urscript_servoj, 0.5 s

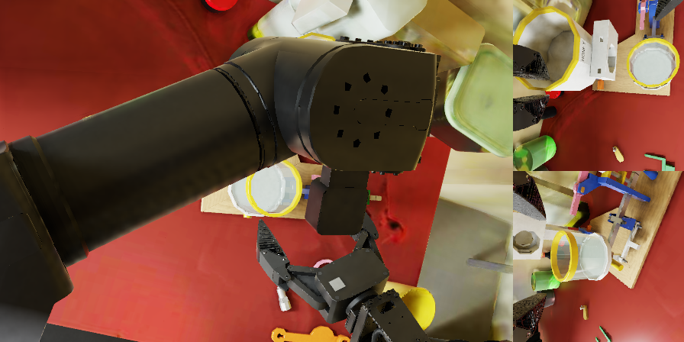R joints 56 -153 -41 -133 56 12 42, 426 28 194, 57 43 -70, -61 79 -1, 92. L joints -101 33 -95 -81 -12 -24 -82, 564 118 261, 25 5 -97, -26 97 -2, 18. Camera 366 336 868, 12 -35 -93, 28 -89 37
servoj([0.9835, -2.6678, -0.7132, -2.3266, 0.9704, 0.2106, 0.7258]) # right
rq_move(1) # right
servoj([-1.7626, 0.5761, -1.6502, -1.4126, -0.2081, -0.4247, -1.4266]) # left
rq_move(205) # left

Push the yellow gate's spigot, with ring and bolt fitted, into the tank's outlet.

rq_move(0) # right
servoj([-1.8435, 0.5790, -1.6096, -1.4232, -0.1177, -0.4403, -1.5258]) # left
rq_move(159) # left
